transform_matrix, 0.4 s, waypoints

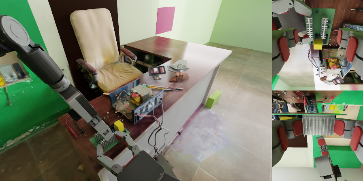R 425 131 107, 70 71 -1, -71 70 2, 60. L 435 154 187, 22 -21 -95, 72 70 1, 105. Base. Camera 73 2 636, 82 0 -58, 0 -100 0
right matrix: -0.020 -0.713 0.701 0.425 0.011 0.701 0.713 0.131 -1.000 0.022 -0.006 0.107; gripper: 0.060
left matrix: -0.660 0.718 0.222 0.435 0.687 0.696 -0.209 0.154 -0.304 0.015 -0.952 0.187; gripper: 0.105
base: 0.000 0.000 0.000

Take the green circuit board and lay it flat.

right matrix: -0.022 -0.713 0.701 0.425 0.011 0.701 0.713 0.130 -1.000 0.024 -0.008 0.107; gripper: 0.004
left matrix: -0.651 0.727 0.218 0.445 0.695 0.687 -0.213 0.142 -0.305 0.013 -0.952 0.113
